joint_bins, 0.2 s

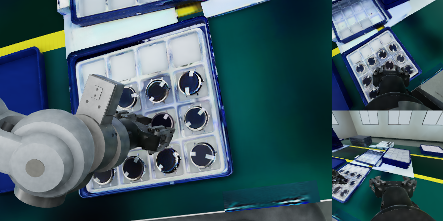R joints -121 72 71 134 19 -32 -38, 296 -344 166, 77 21 -60, 27 -96 1, 102. L joints 167 70 -83 -124 -133 -1 -63, 246 -7 28, 22 -13 -97, -53 -85 0, 47. Camera 114 -225 697, 22 29 -93, -12 -94 -32

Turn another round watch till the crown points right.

128 128 128 128 128 128 128 255 121 132 135 127 123 120 135 150
